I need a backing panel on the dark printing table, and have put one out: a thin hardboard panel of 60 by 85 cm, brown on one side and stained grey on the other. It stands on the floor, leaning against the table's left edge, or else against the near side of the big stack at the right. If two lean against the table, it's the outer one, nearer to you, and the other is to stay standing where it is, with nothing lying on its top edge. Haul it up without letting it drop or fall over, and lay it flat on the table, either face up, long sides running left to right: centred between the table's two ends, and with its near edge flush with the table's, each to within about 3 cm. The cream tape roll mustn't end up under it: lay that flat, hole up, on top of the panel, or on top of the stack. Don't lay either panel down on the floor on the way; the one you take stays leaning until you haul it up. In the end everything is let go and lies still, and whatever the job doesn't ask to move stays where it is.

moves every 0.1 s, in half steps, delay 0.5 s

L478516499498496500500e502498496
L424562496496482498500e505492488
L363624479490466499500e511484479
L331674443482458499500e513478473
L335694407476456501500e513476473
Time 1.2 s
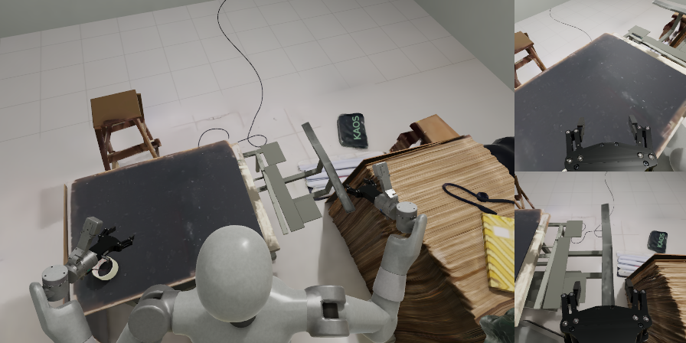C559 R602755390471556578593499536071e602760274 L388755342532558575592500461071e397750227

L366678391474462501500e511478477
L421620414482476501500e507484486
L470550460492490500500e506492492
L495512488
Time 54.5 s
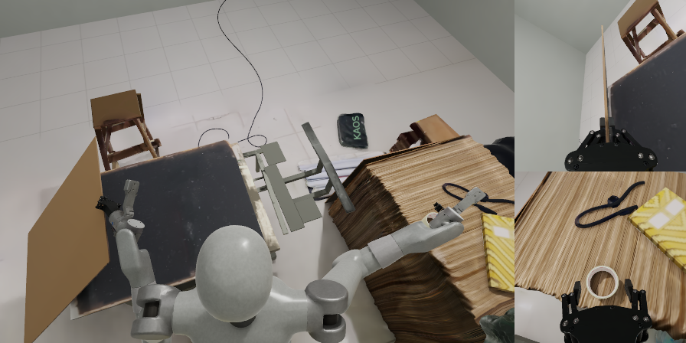C559 R695773366557570543561499420070e589757311 L356768381433532567559578522006e419782269

L530546506494504504495
L528546507494504504495e503498482
L530550506492504506495e499498480
L530550506492506506495
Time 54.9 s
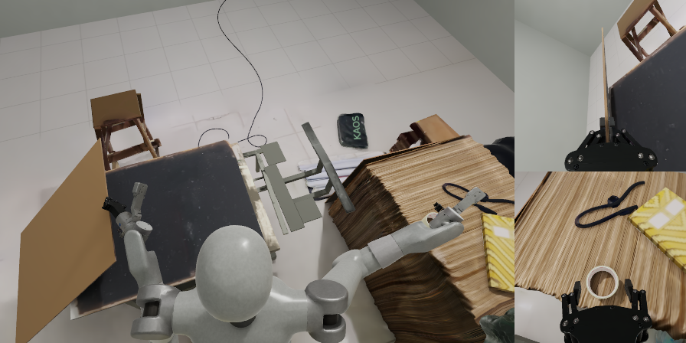C559 R695773366557570543561499420070e589757311 L359772383432527568554582521006e424783267

L528550505492506506495
L526548503494504504495
L528550505494504504495
L528552505492504506495e499498488
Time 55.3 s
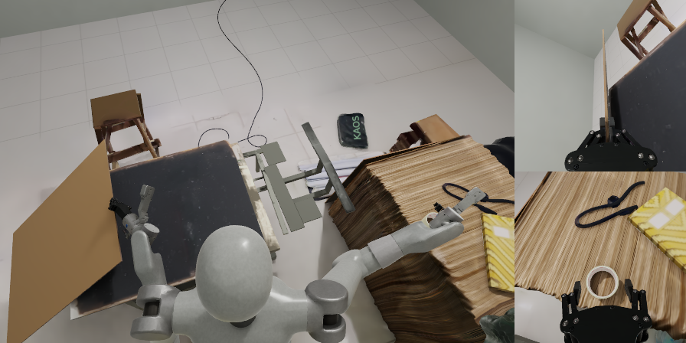C559 R695773366557570543561499420070e589757311 L362777384431524568549585520006e426783265

L528552505492504506495e493498488
L528552503492504506495
L526550503492504504495
L528548503492504504495
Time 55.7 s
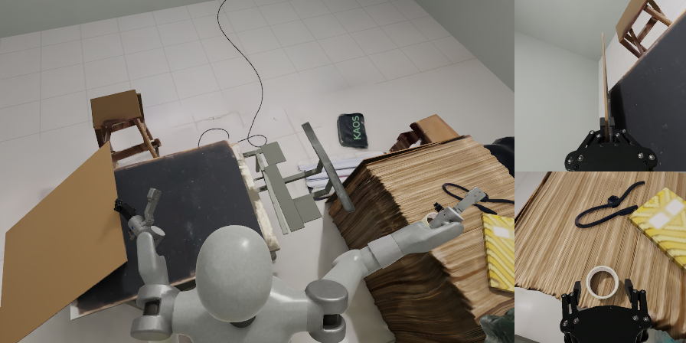C559 R695773366557570543561499420070e589757311 L365781385431520570543588518006e426783263

L530550504492504506495
L532552504492504506495e498498494
L534550504494506506495e494498494
L532546504494506506495
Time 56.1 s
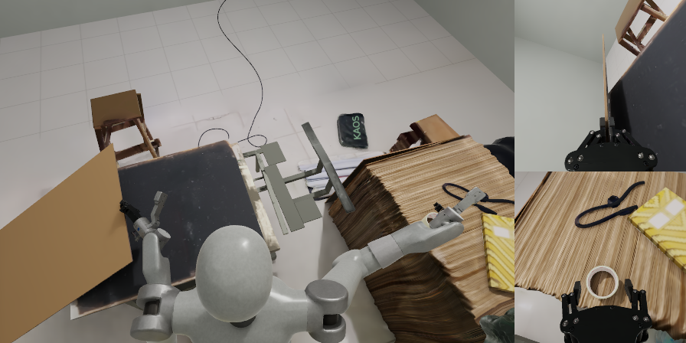C559 R695773366557570543561499420070e589757311 L367786386431516570537591516006e425783261

L536544506492506504495
L540542508492506504495
L543542510494508504495
L547542510496508504495
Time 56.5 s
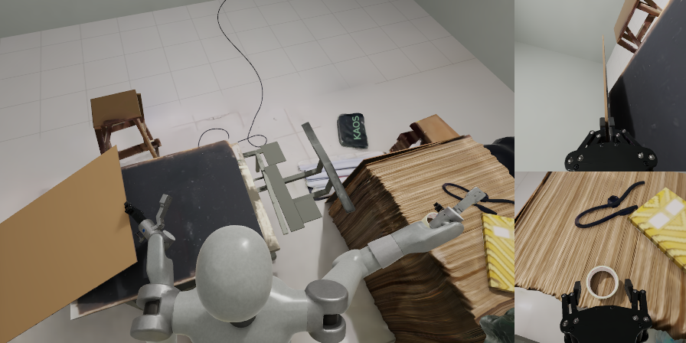C559 R695773366557570543561499420070e589757311 L370791387430513571531594514006e425783261

L545538510496508504495
L549534511494508502495e496500502
L551530513496508502495e494500502
L553530515496510504495
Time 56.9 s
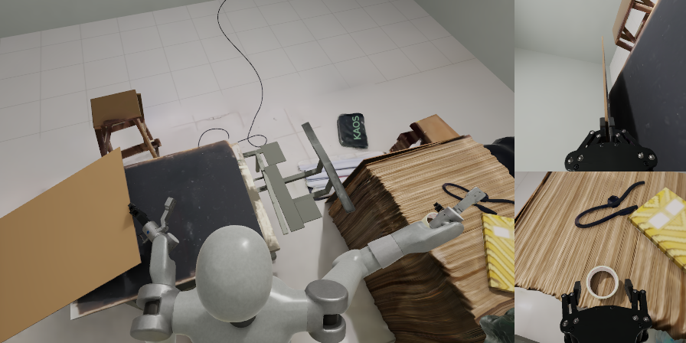C559 R695773366557570543561499420070e589757311 L372796387431510572526596511006e425783261

L551530513496508502495
L549528511496508502495
L551524509496508500495
L553520511496508500495
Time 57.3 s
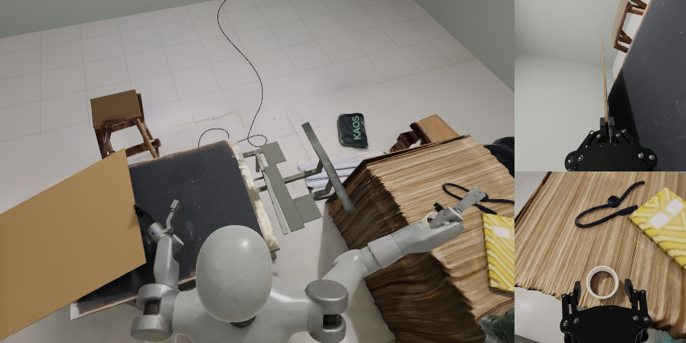C559 R695773366557570543561499420070e589757311 L377799389432508573522597510006e425783262

L555520511496508500495
L553520511496506500495
L549520509496506500495e498500506
L551518509498506500495e496500506
